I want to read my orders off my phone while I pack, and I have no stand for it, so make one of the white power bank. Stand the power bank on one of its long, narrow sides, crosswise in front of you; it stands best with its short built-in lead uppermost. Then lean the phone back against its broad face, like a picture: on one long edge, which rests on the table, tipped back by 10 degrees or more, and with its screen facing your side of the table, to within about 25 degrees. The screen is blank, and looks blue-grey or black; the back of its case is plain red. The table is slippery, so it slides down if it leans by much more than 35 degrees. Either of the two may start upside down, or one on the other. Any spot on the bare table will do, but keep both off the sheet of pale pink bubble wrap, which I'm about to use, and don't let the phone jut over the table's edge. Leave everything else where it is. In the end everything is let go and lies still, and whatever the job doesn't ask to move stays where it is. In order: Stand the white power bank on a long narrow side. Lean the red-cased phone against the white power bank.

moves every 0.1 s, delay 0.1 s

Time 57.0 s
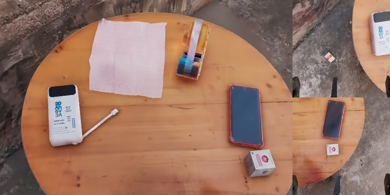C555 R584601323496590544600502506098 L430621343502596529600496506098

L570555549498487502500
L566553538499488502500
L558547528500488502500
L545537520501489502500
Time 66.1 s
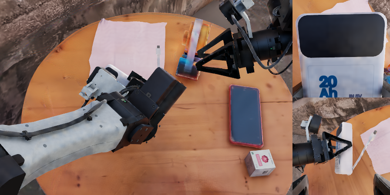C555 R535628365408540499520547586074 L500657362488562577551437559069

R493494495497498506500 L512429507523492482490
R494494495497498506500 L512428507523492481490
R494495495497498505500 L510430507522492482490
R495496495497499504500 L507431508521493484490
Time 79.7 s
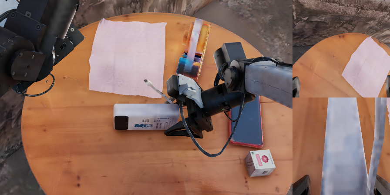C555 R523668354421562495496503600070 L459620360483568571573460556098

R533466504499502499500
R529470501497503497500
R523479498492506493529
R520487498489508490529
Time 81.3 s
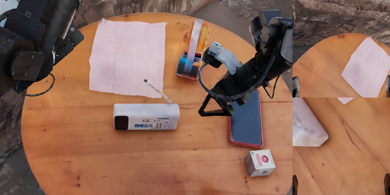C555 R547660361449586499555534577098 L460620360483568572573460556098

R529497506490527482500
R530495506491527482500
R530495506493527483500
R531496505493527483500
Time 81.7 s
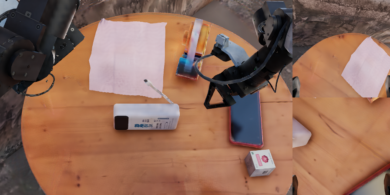C555 R553658363461592501575531558098 L460620360483568572573460556098

R531495505494528483500
R531492506495528483500
R531492506496529483500
R532492506497529483500
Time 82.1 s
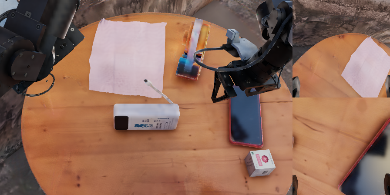C555 R559657365474596503591524535098 L459620360483568572573460556098

R531493505498528484500
R529493504499525485500
R526494504499522487500
R521495504500515489500
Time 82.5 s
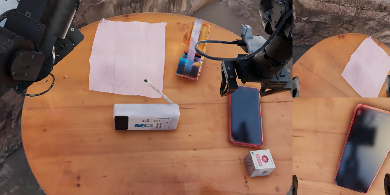C555 R565655366486599504598514511098 L459620360483568572573460556098

R519495504501513491500
R519497503501512491500
R519497503501513491500
R520495503501513490500
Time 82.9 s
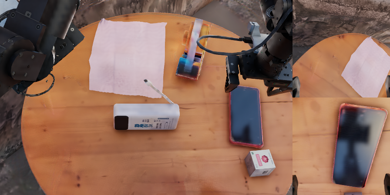C555 R568654366491600505600509500098 L459620360483568572573460556098

R519494504501513491500
R517494504502510492500
R514497504501507493500
R512500502501504494500
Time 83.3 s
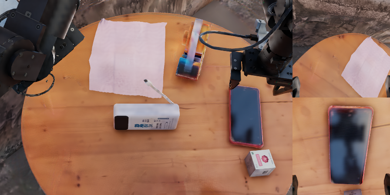C555 R570652366496600505599505490098 L459620360483568572573460556098

R511500503501503495500
R511501503501502495500
R510501503501502495500
R509501503501501496500
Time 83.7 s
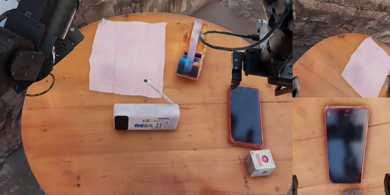C555 R571652366498600505599503488098 L459620360483568572573460556098

R506501502
R503501502
R501500502
hold
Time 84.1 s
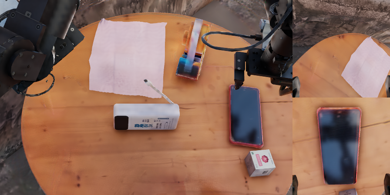C555 R573652366501600506599500487098 L459620360483568572573460556098

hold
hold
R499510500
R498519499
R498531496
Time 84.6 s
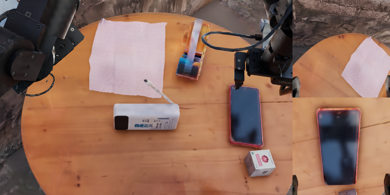C555 R573653367501600506599499487098 L459620360483568572573460556098

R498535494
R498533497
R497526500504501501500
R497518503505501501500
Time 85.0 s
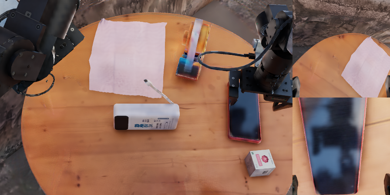C555 R574666364502600502599499487098 L459620360483568572573460556098

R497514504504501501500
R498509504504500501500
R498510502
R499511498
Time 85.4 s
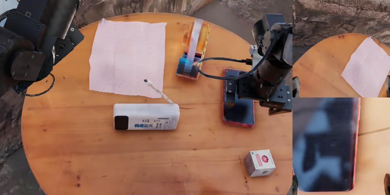C555 R573671365501600505599499487098 L459620360483568572573460556098

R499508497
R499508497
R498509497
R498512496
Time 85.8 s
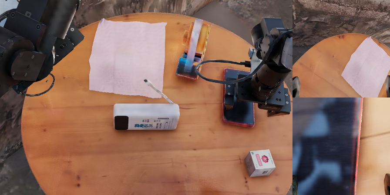C555 R573673365501600506599500487098 L459620360483568572573460556098

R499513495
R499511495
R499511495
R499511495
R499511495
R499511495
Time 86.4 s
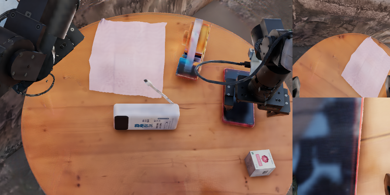C555 R573673365501600507599500487098 L459620360483568572573460556098

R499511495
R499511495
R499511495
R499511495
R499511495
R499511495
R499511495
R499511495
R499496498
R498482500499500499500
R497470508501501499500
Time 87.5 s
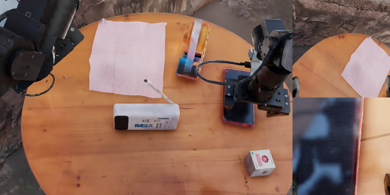C555 R573673365501600508599500486098 L459620360483568572573460556098

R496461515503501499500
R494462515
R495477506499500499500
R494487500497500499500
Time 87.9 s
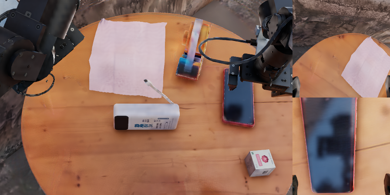C555 R573660373501599516599501485098 L459620360483568572573460556098

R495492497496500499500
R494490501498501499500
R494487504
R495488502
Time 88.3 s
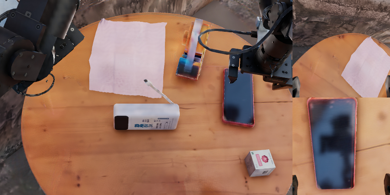C555 R573656375502599515599500485098 L459620360483568572573460556098

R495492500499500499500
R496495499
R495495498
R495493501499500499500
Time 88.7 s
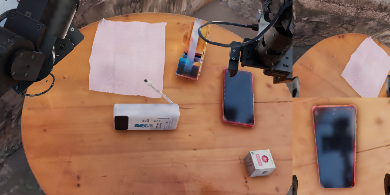C555 R572653376503599516599500484098 L459620360483568572573460556098

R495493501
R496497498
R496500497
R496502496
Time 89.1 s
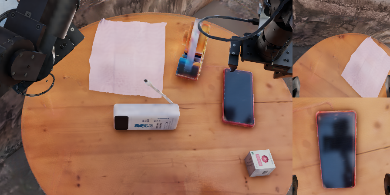C555 R572651378503598518599500484098 L459620360483568572573460556098

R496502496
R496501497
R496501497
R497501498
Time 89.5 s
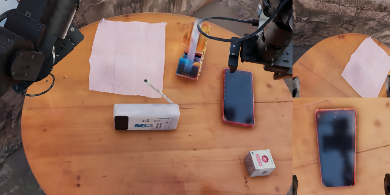C555 R572651377503599517599500484098 L459620360483568572573460556098

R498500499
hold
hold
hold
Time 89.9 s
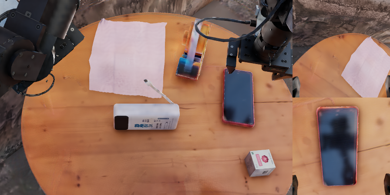C555 R571651377503599516599499484098 L459620360483568572573460556098

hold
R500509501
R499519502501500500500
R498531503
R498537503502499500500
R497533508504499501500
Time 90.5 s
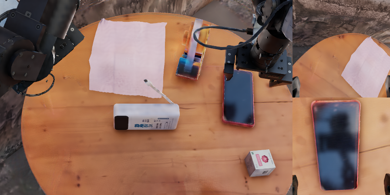C555 R571658376504599513599498484098 L459620360483568572573460556098

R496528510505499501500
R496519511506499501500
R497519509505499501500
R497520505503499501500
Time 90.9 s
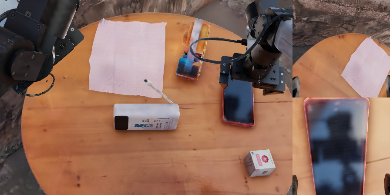C555 R571667377504599515599499484098 L459620360483568572573460556098

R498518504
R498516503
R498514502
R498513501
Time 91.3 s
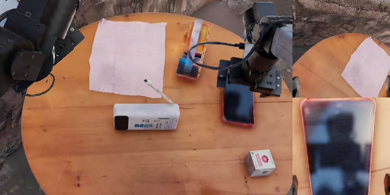C555 R571671378503599517599499484098 L459620360483568572573460556098

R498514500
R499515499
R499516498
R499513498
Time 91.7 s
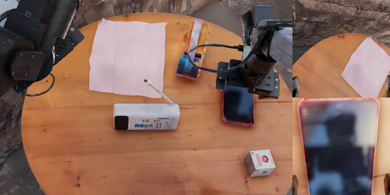C555 R571673378503598517599499484098 L459620360483568572573460556098

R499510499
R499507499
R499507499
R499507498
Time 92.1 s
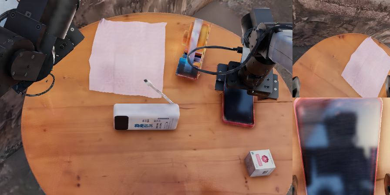C555 R571674378503598518599499484098 L459620360483568572573460556098

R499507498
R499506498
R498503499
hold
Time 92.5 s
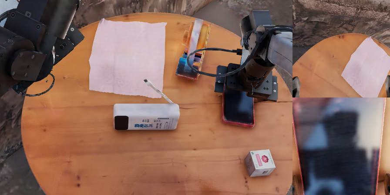C555 R571676378503598517599499484098 L459620360483568572573460556098

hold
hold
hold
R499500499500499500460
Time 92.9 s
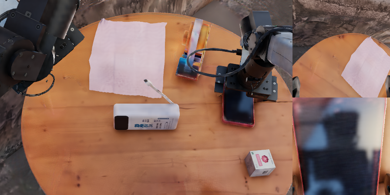C555 R571676378503598517599499484098 L459620360483568572573460556098

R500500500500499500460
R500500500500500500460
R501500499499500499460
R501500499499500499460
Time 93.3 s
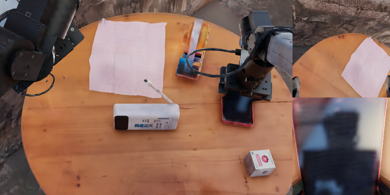C555 R570676378503598518599500485076 L459620360483568572573460556098

R501500499500500499460
R501485499 L508504500498505499460
R501471500 L516508499496510497460
R500457497501502501490 L525511499494517496474
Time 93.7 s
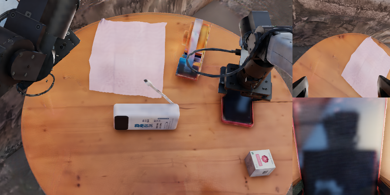C555 R570676378503599517599500485076 L460620360484568571573460555069

R498445497504505502490 L531514498493522495494
R497449499507505503490 L528513498494519496500
R494439494511509506490 L530514497494521495500
R492430491515513508490 L533516495493524495500
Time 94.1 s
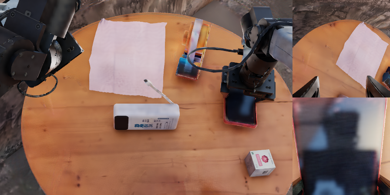C555 R570671374503599512599499483076 L466621360497572570579459546054

R492438494514512507490 L527515495494520496500
R490443491516514510490 L529515494495521496500
R489451486517517512490 L532516492495523495500
R489456473516519515490 L536515490495527494500
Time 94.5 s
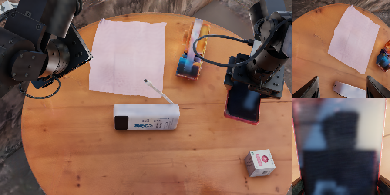C555 R568660369500598519596505473076 L473623358512574566584457533054

R488452474518521517490 L539513489495529493500
R484451481521521518490 L539511487497530492500
R482454484522521519490 L539509486497530492500
R477461488521521520490 L538507484498530492500
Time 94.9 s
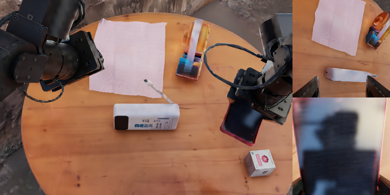C555 R566654354494596526589517457076 L482625355531576557587453514054

R472464492519521521490 L538504484500530491500
R465465500519520522490 L537501482501530490500
R459464505518520523490 L536500481502531489500
R456462506518520525490 L535499479502531489500
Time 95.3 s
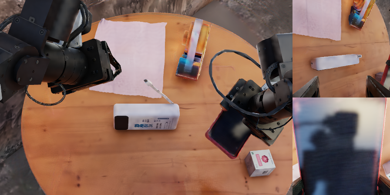C555 R558651346487592536576532444076 L491625351550573546584447493054

R455461506517520527490 L533497478503530489500
R468463510515516522490 L525499483502523491500
R471462510514515522490 L522499483502521491500
R473462510513514521490 L520499483503520491500
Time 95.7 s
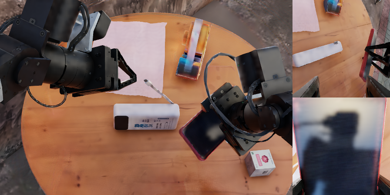C555 R546649343479587544561547437076 L498624346565568534576440474054

R472463506513513521490 L519498483503520491500
R477463507512510517490 L515499486502516493500
R481463509512509516490 L514497488502514493500
R484464510512508515490 L512498489502513494500
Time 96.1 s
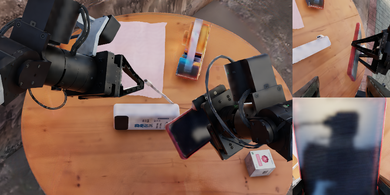C555 R540648341473584548549555432076 L502623342573563526568437463054

R484465508512507515490 L511498490502512494500
R485466508512506514490 L511499490502511494500
R486465509512506513490 L510499491502510494500
R486465510512506513490 L509500491501510495500
